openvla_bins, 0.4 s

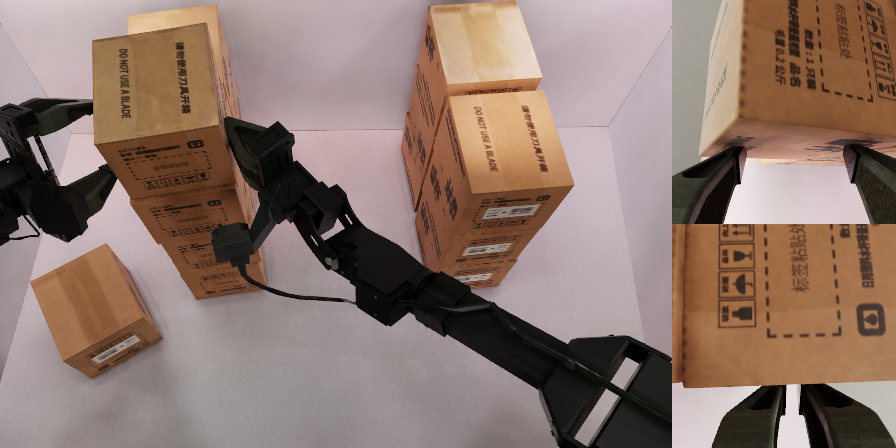R -121 -113 685, -66 -68 32, 1 -43 -90, 6. L -266 -96 670, 55 -53 65, 9 81 58, 69. Camera 985, 0 -44 -90

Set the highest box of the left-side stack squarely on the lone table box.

129 125 122 129 128 130 22 126 123 120 131 128 128 255
